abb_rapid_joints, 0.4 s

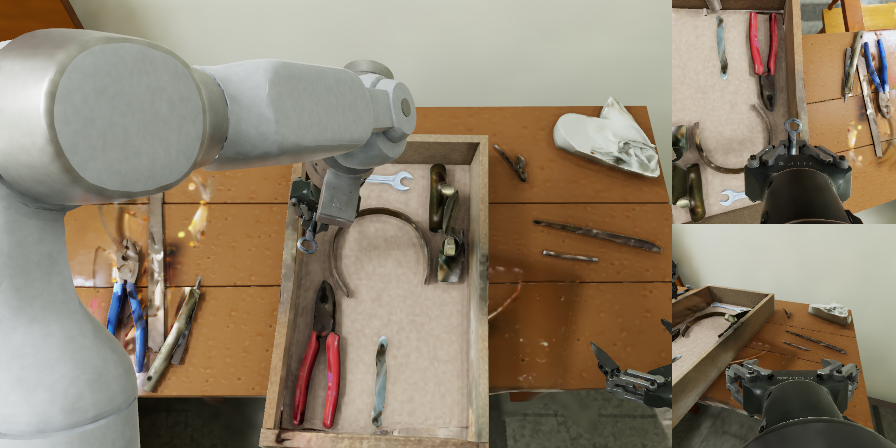R joints -120 72 70 135 20 -32 -37, 307 -336 119, 79 23 -57, 28 -96 0, 102. L joints 126 89 -60 -89 -12 -34 45, 462 88 109, -1 21 -98, 16 97 20, 14. Camera 111 55 943, 40 0 -92, -1 -100 0
T_ROB_R: MoveAbsJ [-119.8,71.6,70.1,134.6,20.1,-31.9,-37.3], vmax, fine, tool0;
T_ROB_R: g_MoveTo 101.8;
T_ROB_L: MoveAbsJ [125.7,88.7,-59.9,-89.5,-12.2,-33.8,45.0], vmax, fine, tool0;
T_ROB_L: g_MoveTo 13.6;

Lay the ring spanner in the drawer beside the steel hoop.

T_ROB_L: MoveAbsJ [126.9,88.1,-61.7,-88.6,-12.0,-33.5,47.3], vmax, fine, tool0;
T_ROB_L: g_MoveTo 0.0;
